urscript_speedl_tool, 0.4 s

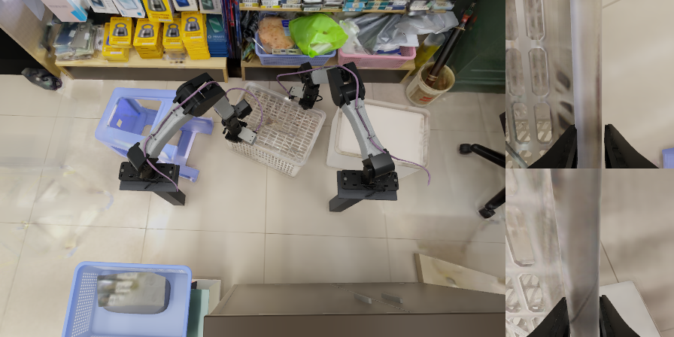R 251 1277 710, 1 100 -1, 42 0 91, 18. L -62 1267 530, 23 97 -10, -44 1 -90, 17. Camera 1507, -1 96 29, 100 1 0

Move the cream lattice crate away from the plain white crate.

speedl(in_tool([-0.002, 0.003, -0.029, -0.03, -0.01, 0.01]), a=5) # right
rq_move(255) # right
speedl(in_tool([0.009, -0.001, -0.028, 0.01, -0.02, 0.01]), a=5) # left
rq_move(255) # left
